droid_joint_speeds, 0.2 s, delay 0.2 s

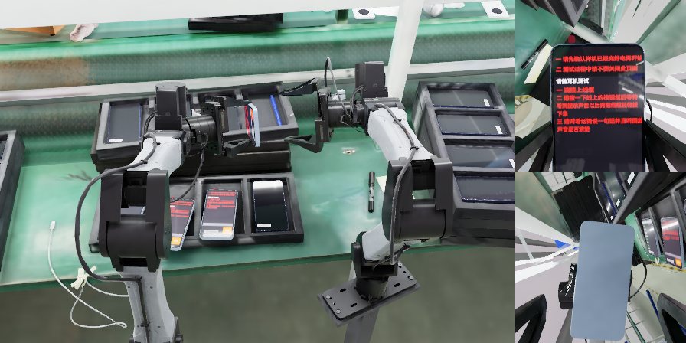R joints -23 62 51 -26 -70 75, 296 -184 296, 62 76 -21, -40 7 -91, 97. L joints -28 95 72 1 56 -98, 332 -103 283, 7 -97 -22, 48 -16 86, 77. Camera -477 270 991, 65 -32 -69, -44 -90 0

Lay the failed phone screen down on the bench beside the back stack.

[-0.01, 0.00, 0.00, 0.00, 0.02, -0.02, 0.00, 0.00, 0.01, -0.02, 0.06, 0.02, -0.04, 0.49]
